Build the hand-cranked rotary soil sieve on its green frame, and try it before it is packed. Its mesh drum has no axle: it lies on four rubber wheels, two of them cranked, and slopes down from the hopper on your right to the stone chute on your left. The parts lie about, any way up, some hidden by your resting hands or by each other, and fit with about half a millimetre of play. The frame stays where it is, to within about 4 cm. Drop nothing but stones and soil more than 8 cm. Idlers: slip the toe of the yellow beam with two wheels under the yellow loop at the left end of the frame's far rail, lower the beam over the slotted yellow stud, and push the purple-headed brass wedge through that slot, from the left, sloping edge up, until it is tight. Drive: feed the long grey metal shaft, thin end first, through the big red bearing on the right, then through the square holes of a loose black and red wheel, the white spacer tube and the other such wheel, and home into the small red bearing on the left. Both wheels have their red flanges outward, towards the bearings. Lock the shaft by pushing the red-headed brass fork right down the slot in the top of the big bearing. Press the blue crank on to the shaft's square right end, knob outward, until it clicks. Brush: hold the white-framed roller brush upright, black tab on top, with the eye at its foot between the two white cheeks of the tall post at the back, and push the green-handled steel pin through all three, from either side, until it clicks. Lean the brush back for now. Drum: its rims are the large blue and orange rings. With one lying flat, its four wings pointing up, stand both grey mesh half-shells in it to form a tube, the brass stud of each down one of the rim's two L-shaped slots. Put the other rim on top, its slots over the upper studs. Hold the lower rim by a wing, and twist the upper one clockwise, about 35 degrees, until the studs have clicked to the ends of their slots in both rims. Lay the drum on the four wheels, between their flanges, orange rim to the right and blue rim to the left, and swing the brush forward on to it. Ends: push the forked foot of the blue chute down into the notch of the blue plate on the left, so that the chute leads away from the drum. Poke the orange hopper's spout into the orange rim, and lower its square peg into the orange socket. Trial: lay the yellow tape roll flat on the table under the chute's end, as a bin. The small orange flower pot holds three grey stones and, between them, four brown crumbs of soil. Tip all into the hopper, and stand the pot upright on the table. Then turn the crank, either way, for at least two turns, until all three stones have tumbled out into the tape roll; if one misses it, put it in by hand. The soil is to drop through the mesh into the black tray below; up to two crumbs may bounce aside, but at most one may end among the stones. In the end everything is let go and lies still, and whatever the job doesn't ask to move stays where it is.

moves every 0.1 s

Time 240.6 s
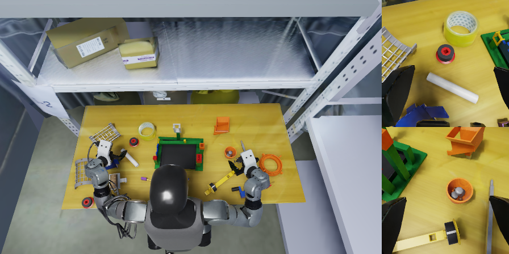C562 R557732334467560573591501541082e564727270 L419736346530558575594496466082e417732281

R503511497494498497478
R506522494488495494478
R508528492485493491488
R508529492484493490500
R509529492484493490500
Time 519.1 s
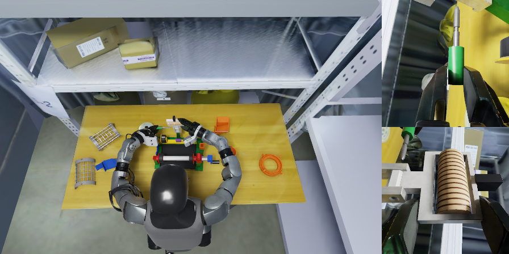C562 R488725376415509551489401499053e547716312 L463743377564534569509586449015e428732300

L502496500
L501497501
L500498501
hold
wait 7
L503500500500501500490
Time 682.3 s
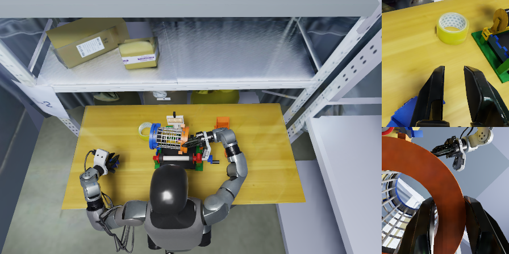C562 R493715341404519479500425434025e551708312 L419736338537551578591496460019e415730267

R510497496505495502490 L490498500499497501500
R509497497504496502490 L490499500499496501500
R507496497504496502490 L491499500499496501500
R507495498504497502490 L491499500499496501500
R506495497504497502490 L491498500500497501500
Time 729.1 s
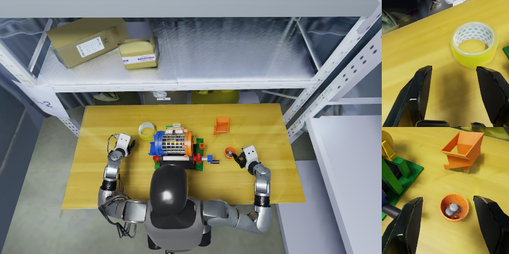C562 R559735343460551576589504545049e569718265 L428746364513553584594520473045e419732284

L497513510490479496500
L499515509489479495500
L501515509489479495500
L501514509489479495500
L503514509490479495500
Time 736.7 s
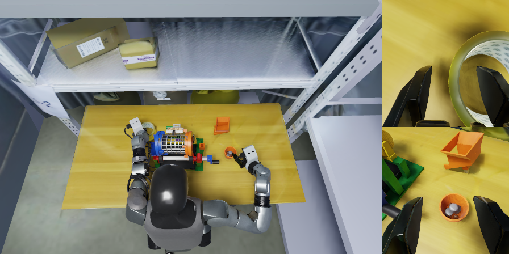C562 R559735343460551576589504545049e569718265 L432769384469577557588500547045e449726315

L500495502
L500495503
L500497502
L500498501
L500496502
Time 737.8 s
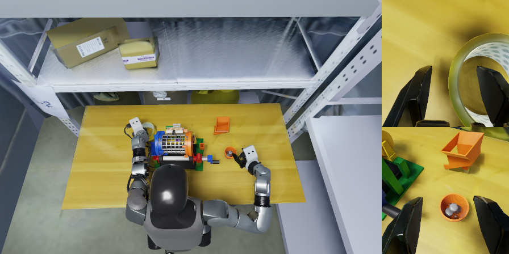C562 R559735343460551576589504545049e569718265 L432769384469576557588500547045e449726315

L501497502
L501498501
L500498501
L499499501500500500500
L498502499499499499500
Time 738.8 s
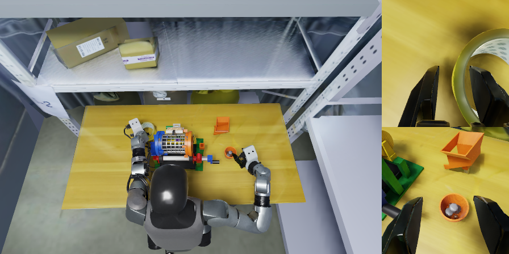C562 R559735343460551576589504545049e569718265 L431770383469577556588501548022e449726315

L501496502501500500470
L501498501500500500488
L501498501500501501488
L501498501500501501488
L501498501
L501498501
L501498501
L501498501
L501498501
L501498501
L501498501
L501498501
L501498501
L501498501
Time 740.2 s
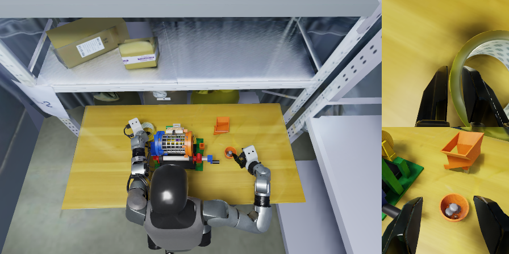C562 R559735343460551576589504545049e569718265 L431770384469577556588500548014e449726315

L501498501
L501498501
L501499501
L500484501
L500469501
L500452500499504505490
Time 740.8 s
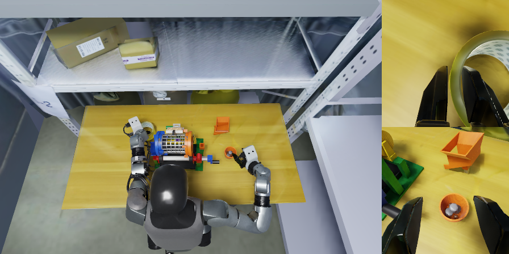C562 R559735343460551576589504545049e569718265 L432764383468577555588503547014e448725315

L499443499497507511490
L497447494498512513490
L497455490499516511490
L497468491505515505490
L500478493509514500490
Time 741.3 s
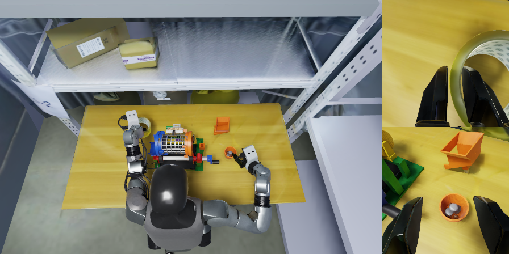C562 R559735343460551576589504545049e569718265 L429745380469573560594514531014e445722316

L504487496512514494490
L505487499513515490490
L505488501513516487490
L506489501513516486490
L505488499509517486490
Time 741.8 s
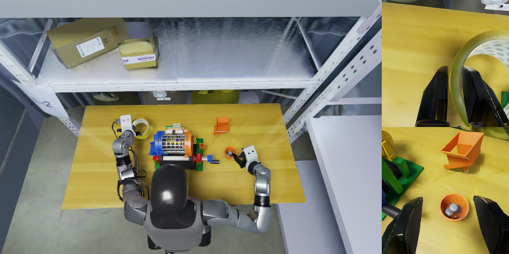C562 R559735343460551576589504545049e569718265 L429742378493565576599498511014e434727309

L505486496505519487490
L502487491502521490490e464481485
L502493486500522493490e465480481
L502497486502523497490
L505500488504523500490
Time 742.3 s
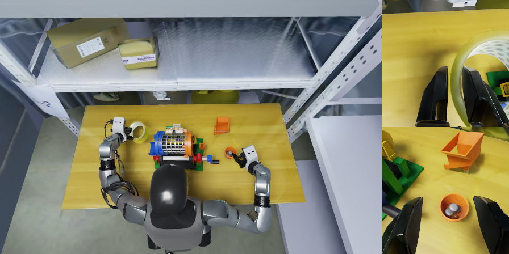C562 R559735343460551576589504545049e569718265 L428738374520563575598489483014e421721301

L501506487504522502490
L498509487504522502490
L496517487501521504490
L493524486498519507490
L492532488495513509490
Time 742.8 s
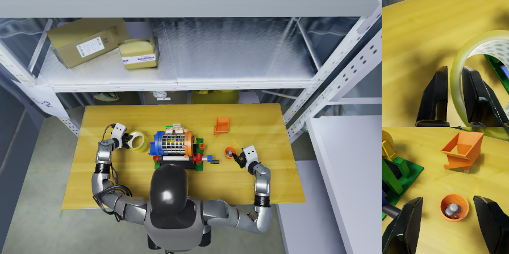C562 R559735343460551576589504545049e569718265 L429748367541566563586494450014e416719295

L491536490494507510490
L492537492493504510490
L495539494494501508490
L497536497496498506490
L497524500498497504490
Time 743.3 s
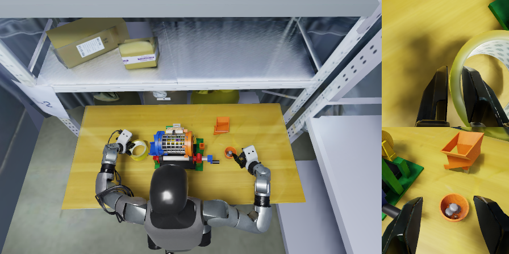C562 R559735343460551576589504545049e569718265 L429765363537577552583498445014e418722295

L499516501500498502490
L503513501
L509507501
L509502500
L510498500
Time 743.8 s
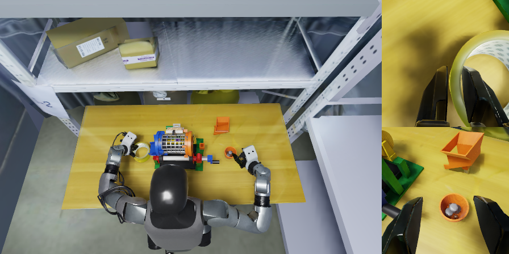C562 R559735343460551576589504545049e569718265 L432770363535578552583500445014e419725295

L506498501
L504499501
L504499501
L506500500
L506501500
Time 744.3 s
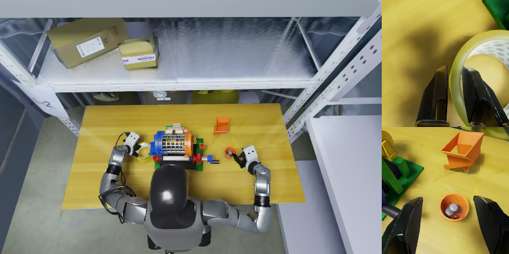C562 R559735343460551576589504545049e569718265 L436770363535578553583500445014e420726295

L506501500
L503502499
L501502499
L499501499
L499502498
L499502498
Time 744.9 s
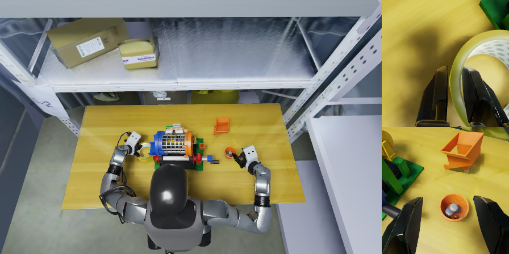C562 R559735343460551576589504545049e569718265 L437770363535577553583501445014e420727295

L499502499
L498502499
L498502499
L498502499
L498502499
L498502499
L498502499
L499501499
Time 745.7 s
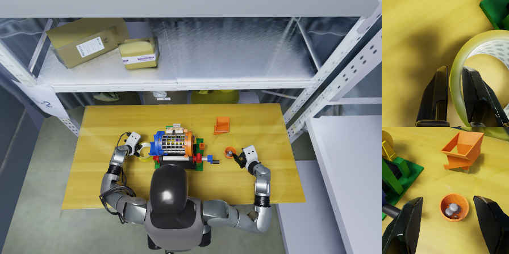C562 R559735343460551576589504545049e569718265 L437770363535577554584500445014e420727295

L499501499
L499501499
L499501499499499500517
L499501499499499500517
L499501499500499500513
hold
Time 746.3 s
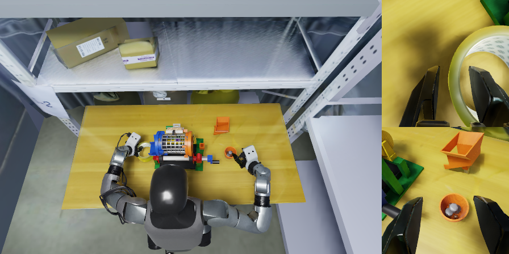C562 R559735343460551576589504545049e569718265 L437771362534578553584499446029e420727295

L499497501
L500495503
L500495503
L500496503
L500496502
L500496502
L499495503
L499495503
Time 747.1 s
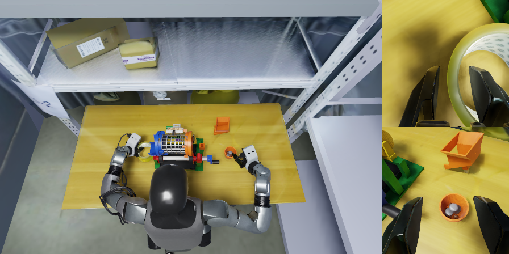C562 R559735343460551576589504545049e569718265 L437771362534578553585499447029e420727294

L499495503
L499495503
L499495503
L499495503
L499495503
L499495503
L499496503
L499496503
R496505511504495496478 L494484495
R492510522508489492478 L488473487
R493510517506491493488 L492477488
R493513515505491491500 L493476491503507497500
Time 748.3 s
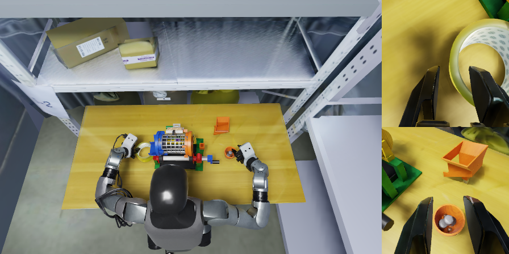C562 R557737349456548576585494553028e568720269 L434765358535578553584499446029e416724291

R491512518506489489500 L490473490505513495500
R491513522507487485500 L484468488507518495540
R491515520506488483500 L485467488508521494540
R492515518504488481500 L484467489508522494536
R492513518504488481500 L482468488508521494517
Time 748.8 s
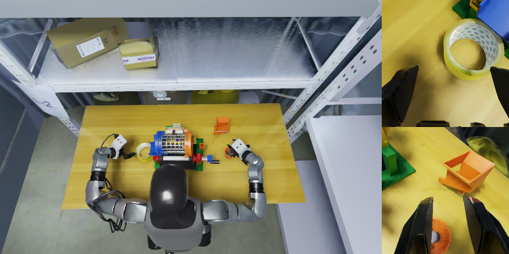C562 R552741358454549573570470565028e567721277 L429753352556569546565497424077e412717286

R492512517503488480500 L487479492506513497506
R493512516502489480500 L492488498504506499500
R493512516501489479500 L496495500
R494512515501489479500 L496497501
R495511515500489479500 L498498500
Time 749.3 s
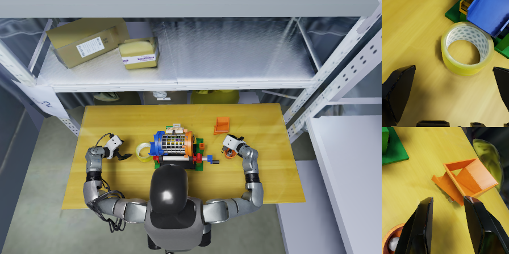C562 R548746365457559569546449573028e566720286 L426749351561566544559499419080e411716286

R495511514500489479500 L498499500
R495510514499490479500 L498498500
R495511514498490479500 L498498500
R496508509498493486500 L498499500
R497508507498494487500 L497499500
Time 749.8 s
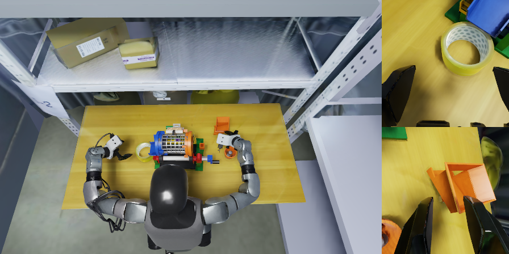C562 R547749371466570563520440577028e563718294 L426749351561566544559499419080e411716286

R496506508499494488500 L497499500
R495504510500494488500 L497499500
R497503506499496492500 L498499500
R497503505499496492500 L498499500
R496501507500496492500 L498499500
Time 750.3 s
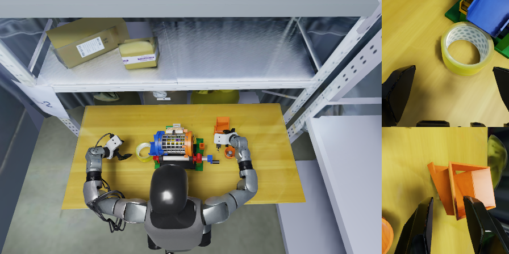C562 R546751373473575561506438579028e561717298 L426749351561566544559499419080e411716286

R495501508500495491500 L498499500
R495502508499495491500 L498499500
R496501507499496492500 L498498500
R497501504500498495500 L498498500
R498499502 L498499500
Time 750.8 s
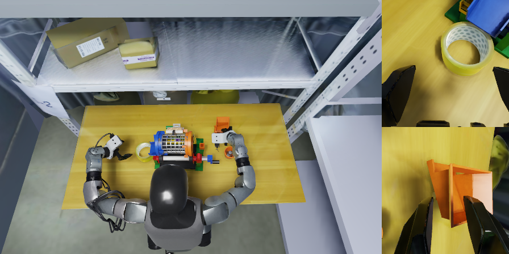C562 R545753375478578559496439579028e559716301 L426749351561566544558499419080e411716286

R497497503 L497499500
R497497503 L497499500
R497497503 L497498500
R496496503 L498498500
R496496503 L498498500
R496496503 L497499500
R496496503 L497498501
R497496503 L497498501
R497497503 L497498501
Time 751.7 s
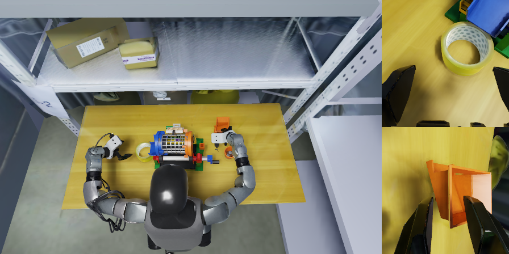C562 R545752376478578559495439579028e559716301 L426749351561566544559499419080e411716286

R498498502 L498499500
R499498501 L498499500
R499498501 L498498500
R499498501 L498498501
R500498501 L498498501
R500498501 L498498501
R500498501 L498499500
L498498500
R500498501 L498499500
R500498501 L498498501
L498498501
L498498501
L498499500
L498498500
L498499500
L498498501
L498499501
R498506505 L498499501
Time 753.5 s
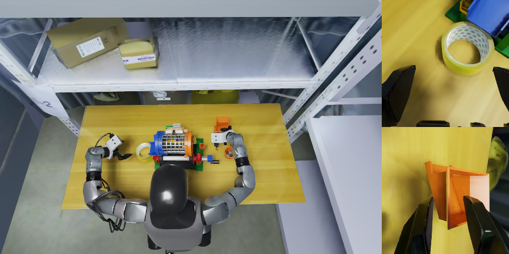C562 R544752376478577559495438579028e559716302 L426749351561566544559499419080e411716286

R497511509
R497515510
R498512505
R499511504498500499500
R498510504
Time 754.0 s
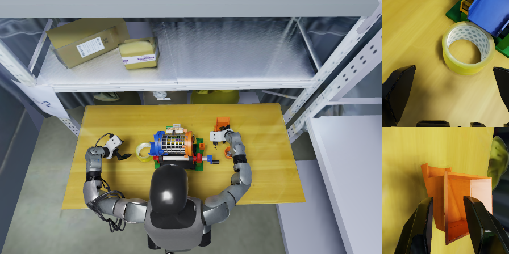C562 R543755380478577560495438578028e556717305 L426749351561566544559499419080e411716286

R497510504
R497510503
R496509504
R496509504
R497508503
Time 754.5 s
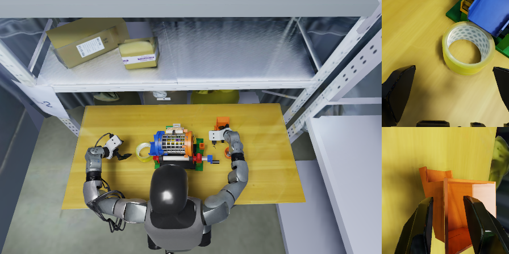C562 R543758382479578559495438579028e553717307 L426749351561566544559499419080e411716286

R498506501
R497504500
R497503500
R496502500
R496502499
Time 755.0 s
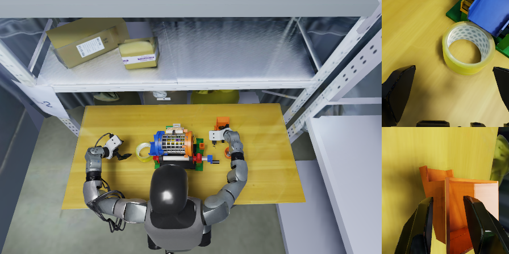C562 R543759382479578559495439579028e552717308 L426749351561566544559500419080e411716286

R496502499
R496503499
R498504499
R498504499
R498504499
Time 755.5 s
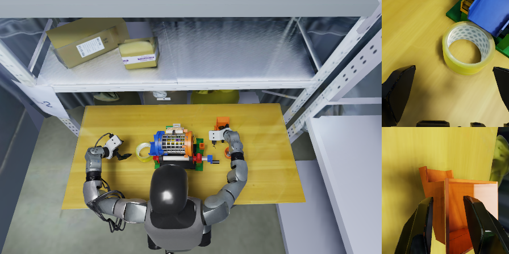C562 R543759382479578559495439579028e552717308 L426749351561566544559500419080e411716286

R497503499
R496502499
R496502499
R496503499
R497503499
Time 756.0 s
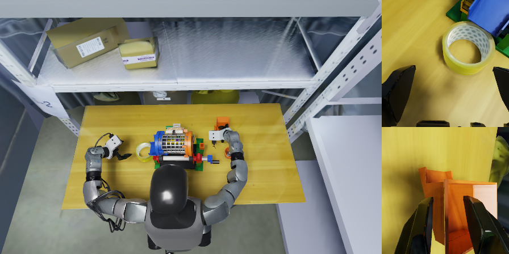C562 R543759382479578559495438579028e552717308 L426749351561566544559500419080e411716286

R498504499
R497503499
R497503499499499500471
R496503499499499500471
R496503499499499500486
R497502499
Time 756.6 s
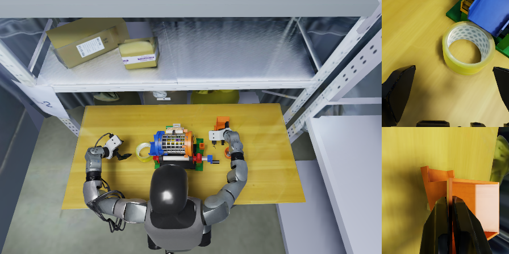C562 R543759382479578559495439579003e552717308 L426749351561566544559500419080e411716286

R497502499
R497502500
R497502500
R497502500
R496502499
R496502499
R496502500
